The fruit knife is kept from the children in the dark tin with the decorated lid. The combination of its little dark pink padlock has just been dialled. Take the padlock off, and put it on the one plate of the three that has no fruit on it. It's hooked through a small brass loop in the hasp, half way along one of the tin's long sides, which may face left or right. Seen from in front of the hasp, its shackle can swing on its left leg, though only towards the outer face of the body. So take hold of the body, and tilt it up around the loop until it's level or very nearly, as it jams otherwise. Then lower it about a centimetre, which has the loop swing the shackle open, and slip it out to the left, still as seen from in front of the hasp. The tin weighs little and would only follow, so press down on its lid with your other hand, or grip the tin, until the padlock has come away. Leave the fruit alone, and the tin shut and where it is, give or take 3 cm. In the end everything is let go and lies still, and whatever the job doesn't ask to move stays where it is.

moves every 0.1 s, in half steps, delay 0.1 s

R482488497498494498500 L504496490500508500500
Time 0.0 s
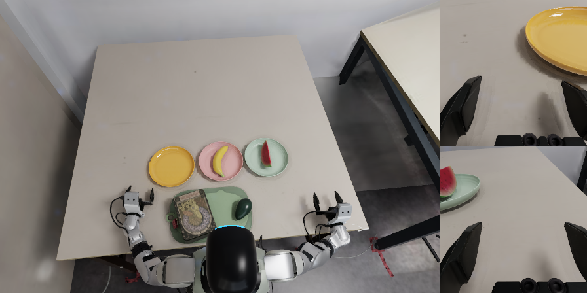C559 R604758352491505599599506509082e572736286 L418765361503523597599513494082e441744278

R464476494496488496500 L511492480498516500500
R432446497496474494493 L520482463496528498494
R412424502498468492493 L524470453498534496494
R384422495494460490490 L531466441498544494492
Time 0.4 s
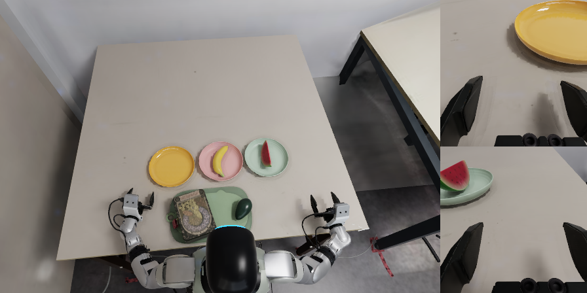C559 R596753349480512597598503520076e571737275 L421764355517527595597512479077e439742275

R368424490494458490493 L535464436498548494494
R357440485493456488491 L539464432498552494492
R353456481493456488494 L541468432498552494494
R351476479491456488491 L545474434498552494492
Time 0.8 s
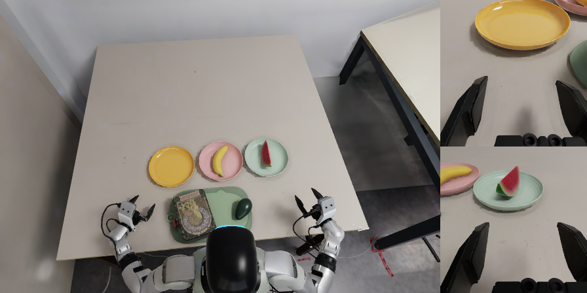C559 R575744347459518589591498542066e572735266 L427761344543529586588508453069e436739270

R353486475491456488493 L547482432496550494495
R353494473491456488490 L551490432494550494493
R355498473489456487493 L553496434494550494495
R355500473489458485491 L553500442496548496493
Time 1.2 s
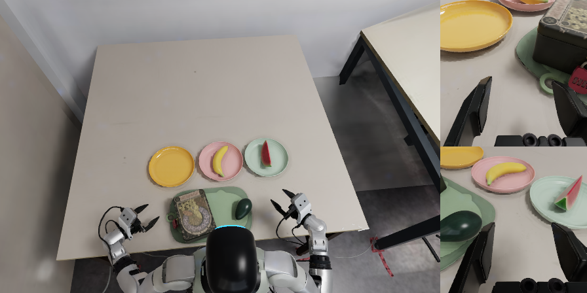C559 R548742343438528573575495566054e573733265 L437758333569530566569504427060e434736268

R355502473487458485493 L549506446496544496495e488482497
R353504469487458487490 L540506456496536496500e486480497
R355508467485458487493 L534506462496530496500
R357514465483458485491 L525504475498520496500
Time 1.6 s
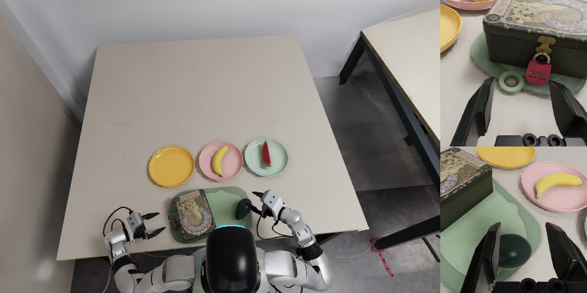C559 R522740340423537553554492584042e575733277 L446759324584530545547501411055e432734267

R358518463481458483494 L513502481498512498500
R370528464479462483493 L504500490
R383536467481464483495 L500498496
R411542478483474485500 L498496498e488482501
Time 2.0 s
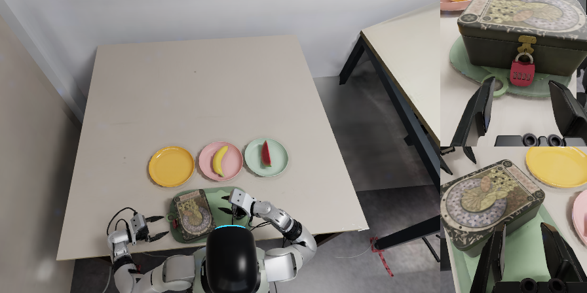C559 R496741334415546528529495596032e567735299 L449760321588530537539499408055e431733268

R427536485489478487500 L496496500e486478501
R450526496492486492500 L496498500
R464516500496490494500 L496500502
R480506503 L494498502
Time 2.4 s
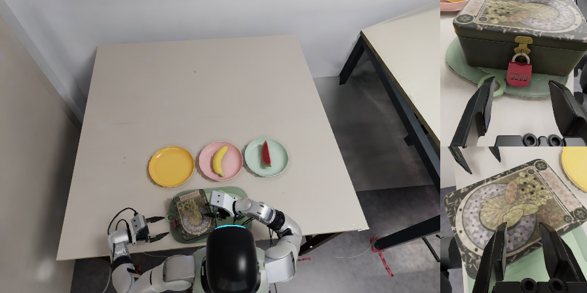C559 R483747331417554511514502599031e557735308 L449760320589529536538499408055e430731268

R490496506 L494498502
R496492508 L496498502
R496490508
R496490508
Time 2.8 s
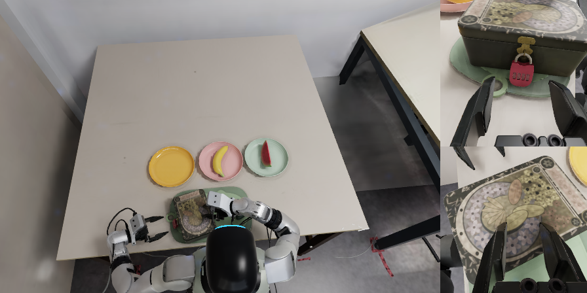C559 R482748330417555509513503599031e556735309 L448760320588529537539499408055e430730268

R496488508
R496490508
R498494506
R500498504
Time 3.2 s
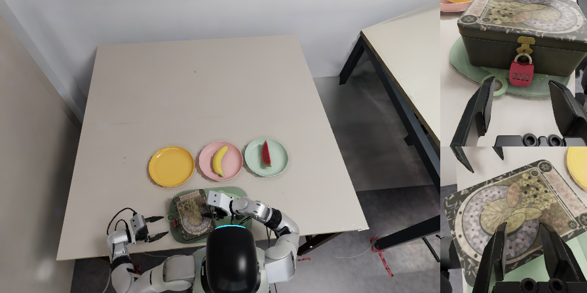C559 R481747331416554510513502599031e555735310 L448760320588529537539499408055e430730268

hold
hold
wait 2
R500506500 L510508502498502502500
R500514500 L518516505498504506500
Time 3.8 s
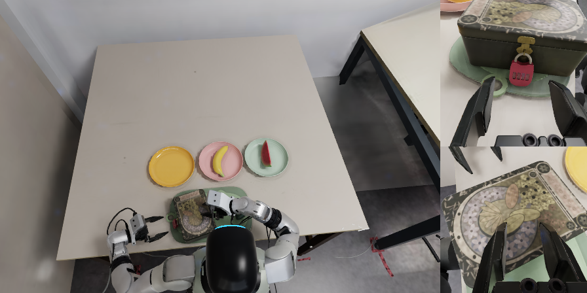C559 R481747332416553511514501599031e555735309 L448760321588529538540499408055e430730268

R500522498 L530526507496510510493
R500526496 L536530510495512512493
R500524496 L538530510496510510493e495496514
R500522496 L536528508496508508500e495494512
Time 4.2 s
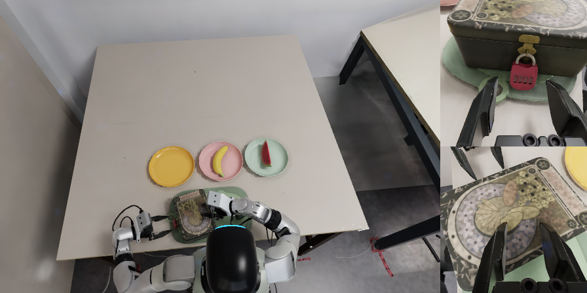C559 R481750332416553511514501599031e556735308 L453764323588535533536499407047e430731269

R502520496 L530520503496506504500
R502518496 L526512505
R502520496 L518510503
R502524496 L514508503
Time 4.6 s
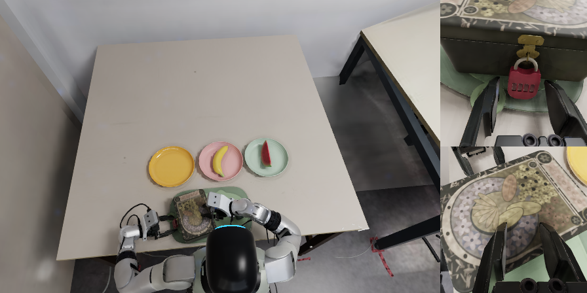C559 R481753332416553512514500599031e557736307 L457767323587537531534499406045e429730271

R502518494 L510506502
R504516494 L508504502
R506516494 L506502500
R506516494 L504502500
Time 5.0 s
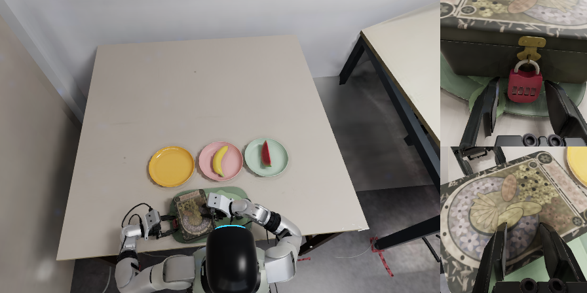C559 R481753332415552512513499599031e557736307 L458767324588537531534499406045e429731271

R506516494496502496500 L504502500
R506516494496502496500 L504502500
R506514494496500494500 L504502500
R506514494496500494500
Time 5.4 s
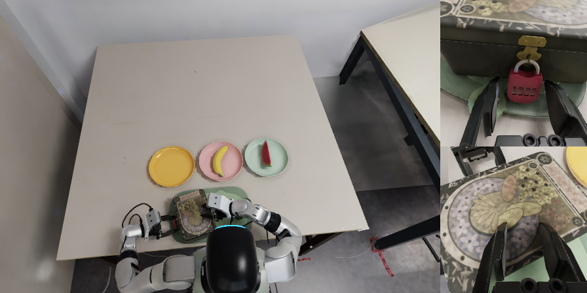C559 R481753332415551512514499599031e557737306 L458767324588538530533498406045e430731271

R506512494496500494500
R504510496
R504510496
R504510496
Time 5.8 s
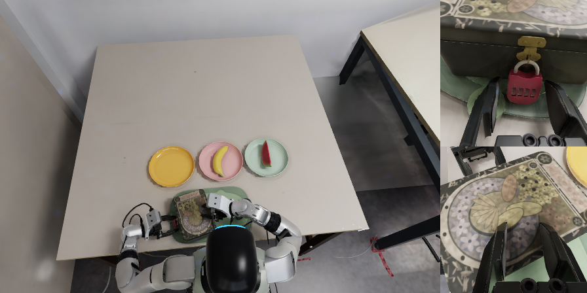C559 R481753332415551512514499599031e557737306 L458768324588538530533498406045e430731271

R504510496
R504510496
R504510496
R504510496
R504510496
R504510496
R504510496
R504510498 L500500500500500500460
R504510498 L500500500500500500460
R504510498 L500500500500500500469
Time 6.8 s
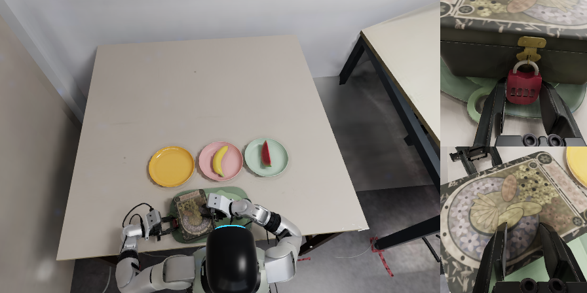C559 R481753332415551512514499599031e557737306 L458768324588537530533498406031e430731271

R504510498 L500500500500500500469
R504510496 L500500500500500500469
R504510496 L498500498498500510490
R504510498 L496500498495500518490
R504510498 L492498496491500530490
R504510498 L490496498486500537490
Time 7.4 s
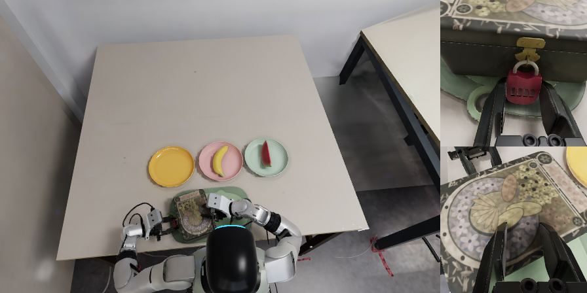C559 R481753332415551512514499599031e557737306 L458768323585544529533499406031e428728270

R504510498 L488496497484500543490
R504510498 L490494500486500543490
R504510498 L490494500486500543490
R504510496 L490492502486498545490
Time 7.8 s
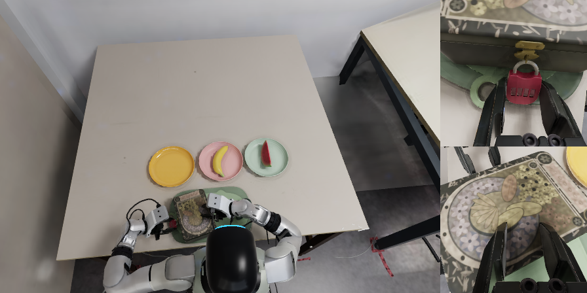C559 R481753332415551512514499599031e557737306 L455767322568569522533498406031e424715271

R504510496 L490492502486498545490
R506510498 L490492500486498543490
R506510498 L492490500486498541490
R504510498 L490490498484498543490
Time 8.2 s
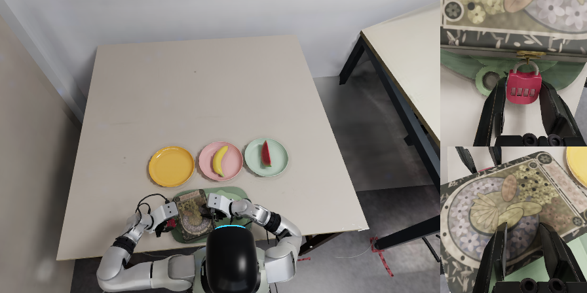C559 R481753332415551512514499599031e557737306 L454766322549586517533500405031e423707274

R504510496 L490494494482496545490
R504510496 L490492492484498545490
R504510496 L492494492484500539490
R504512496 L492496490484500535490
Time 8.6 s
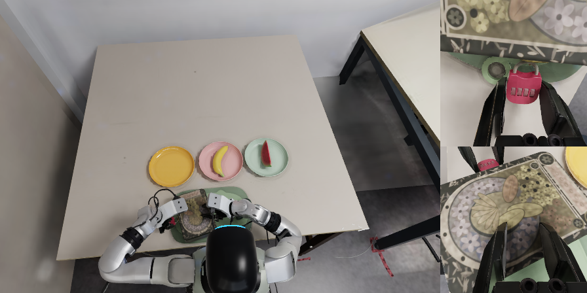C559 R481753332415551513514499599031e557737306 L452763323522597509534501406031e423707281

R504512496 L492498492487500527490
R504512496 L492500492491500522490
R504510496 L494504494493500512490
R504510498 L496508500498498506490
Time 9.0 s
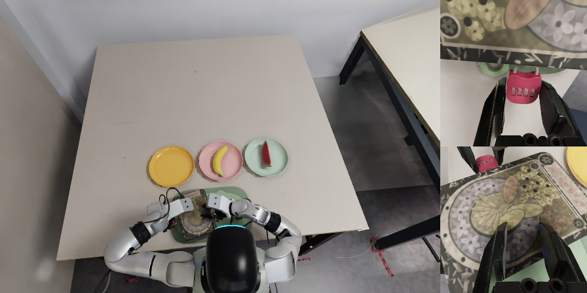C559 R481753332415551512513499599031e557737306 L452763321509600502533499406031e424709287

R504510498 L496510504
R504510498 L496510506
R504510498 L496510506
R504510498 L494508506
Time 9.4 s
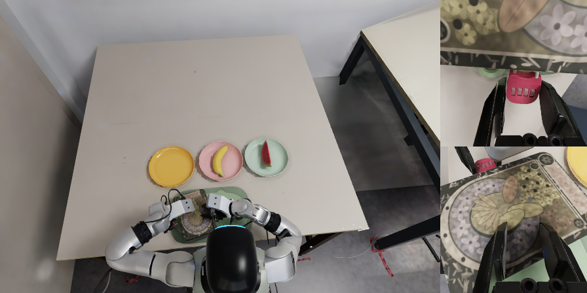C559 R481753332415551512513499599031e557737306 L452765321508600501534498406031e425710288

R504508498 L494504510
R504508498 L493502514
R504508498 L491500520
R504510498 L491498524
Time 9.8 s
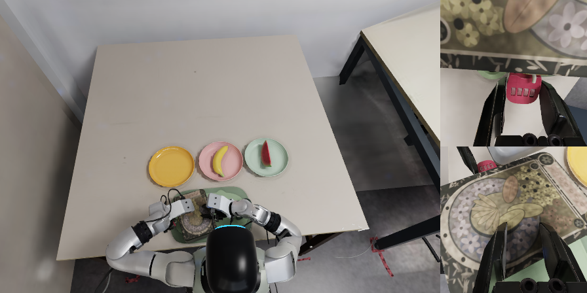C559 R481753332415551512513499599031e557737306 L452766322509600501533498406031e425711288

R504510498 L489498524
R504508498 L489498522
R504508498 L487496519
R504508498 L487496521
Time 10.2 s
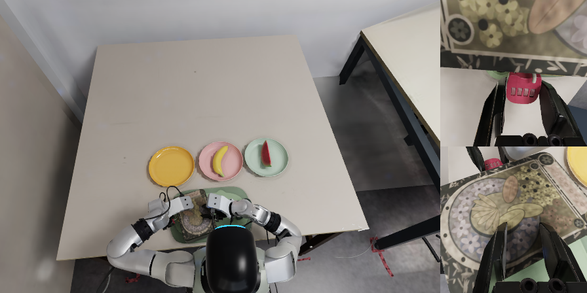C559 R481753332415551512513499599031e557737306 L450766325508600501534498406031e425711289

R504510498 L487496517
R504510498 L491496514
R504510498 L496496510
R504508498 L496496510
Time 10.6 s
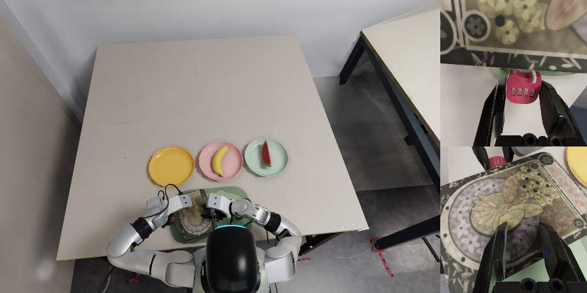C559 R481753332415551512513499599031e557737306 L449766326508600501534498406031e425711290

R504508498 L496496510
R504510498 L496496510
R504510498 L496496508
R504510498 L498498504
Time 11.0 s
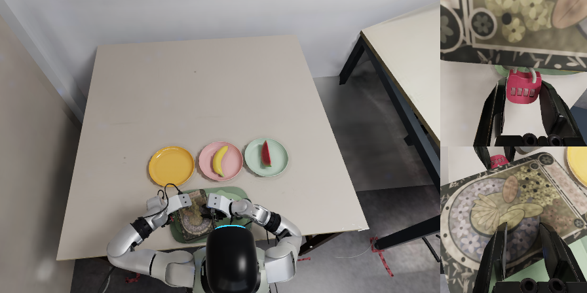C559 R481753332415551512513499599031e557737306 L449766326508600502534499406031e425710290

R504508498
R504508498
R504508498
R504510498
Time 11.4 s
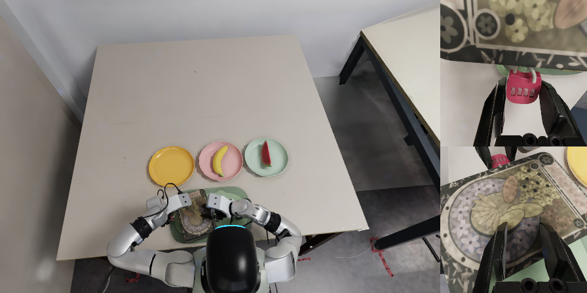C559 R481753332415551512513499599031e557736307 L449765327508600502534499406031e425710289

R504510498
R504510498
R502496498 L494496498
R498484498 L488490497
R498468498 L486484497
R498448498 L492482498
R512422503504502508507 L490472498504488492490
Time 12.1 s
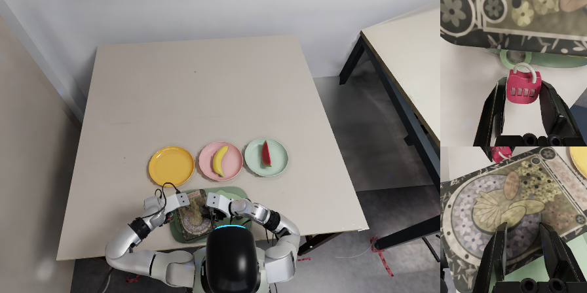C559 R482752331419558511515503599031e556735308 L446763327507600503534501406031e424708287

R524402507507502512507 L486464499511476488490
R567424515511516517510 L481452513517462483490
R603452521513528519507 L485446529523456479490
R621468524519534521509 L482452551525448477490
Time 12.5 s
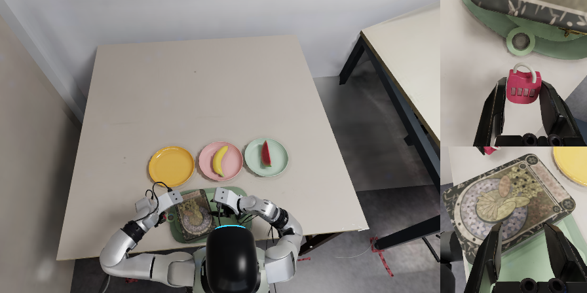C559 R495745333420556520526503596043e562733303 L442757327512598512551504414031e424705283

R615460527525532523506 L479458565527442475490
R616458535529534523509 L482474577529438475490
R622458540531536521507 L484488577527438475490
R628460542533536520510e523476393 L490498578525438475490
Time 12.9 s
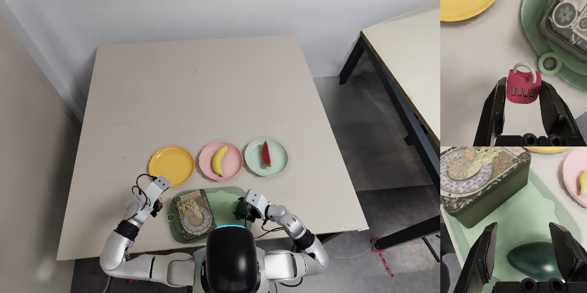C559 R518745335422548540547503588054e575732282 L440752341518592535578508438031e424709285

R634464544533538516507e508482412 L490500578523438477490
R636466542533538514510 L496502576523438479490
R640468541531538513507 L501502574523438479490
R644474537528538511509 L507502570517454485490
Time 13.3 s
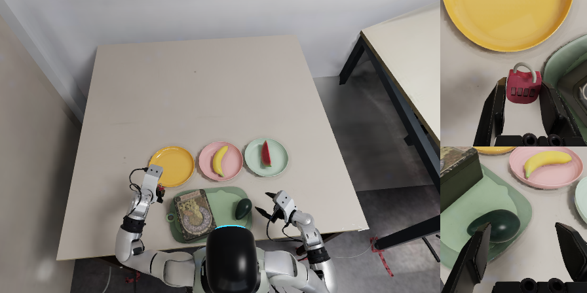C559 R542744341431536563567499574066e576730268 L441753356514582555596502472031e430722294

R647478533526540511506 L509502568510468492490
R647480531524540509510 L511508571504484502490
R647482527522540509507 L523520569500494502490e522482545
R637482526520538507507 L521532567e516476539
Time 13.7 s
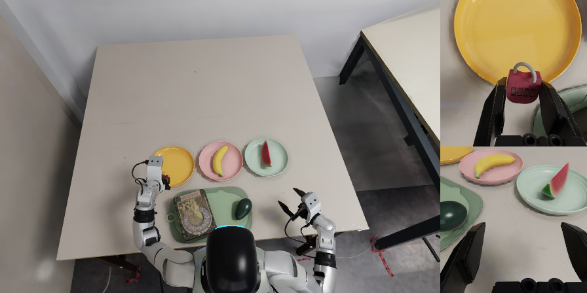C559 R567745346446526580583499556078e575732266 L443754369508579561599500487031e438727303

R629484522520536507500 L529542563
R607484517518530505500 L523546557
R592486512516526505500 L518546551
R566484507514518501500 L510542541
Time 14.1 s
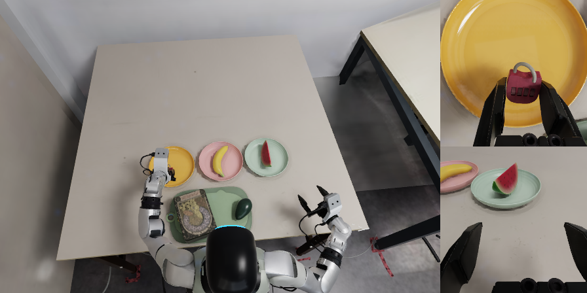C559 R586745349461518590592502539082e575733271 L446762378509580559599499488031e442725309

R550482506512512499500 L506536534
R528478503510506494500 L505526526
R516478503510502494500 L507518520
R506476502510500494500 L507512514504504502490
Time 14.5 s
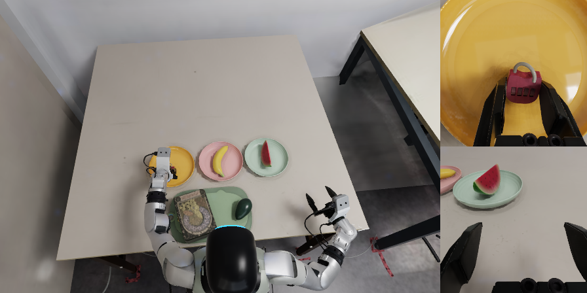C559 R591746349465517592594504534082e575733274 L446769382508580559599499488031e446724313

R506476502510502494500 L510508510504504502490
R504474504510500492500 L512502511504506502490
R504474504510500492500 L512502507502506502490
R504482502508500496500 L512500505
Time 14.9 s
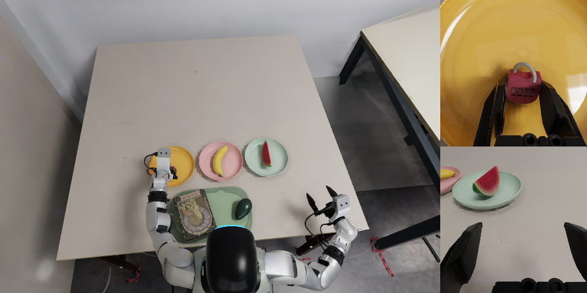C559 R591745349466516593594502534082e575733274 L445770383508579560599500488031e447724313

R502488502 L512500503
R500492502 L514500503
R500496500 L514500503
L512500501
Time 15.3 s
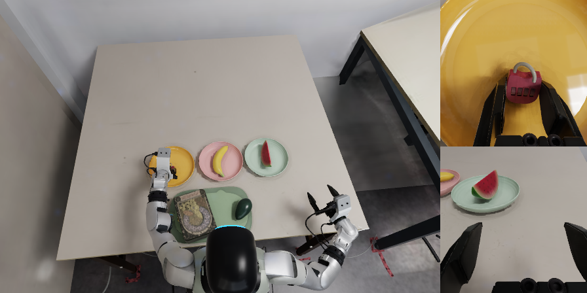C559 R592743350466514593594500534082e575733274 L445770384507579561599500488031e447724313

L510500500
L510500500
L508500500
L506500500
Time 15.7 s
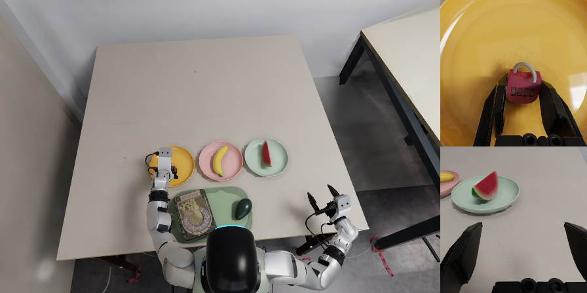C559 R592743350466514593594500534082e575733274 L446770384507579560599501486031e447724313

hold
hold
hold
L502500500500500498519
L500500500500500498519
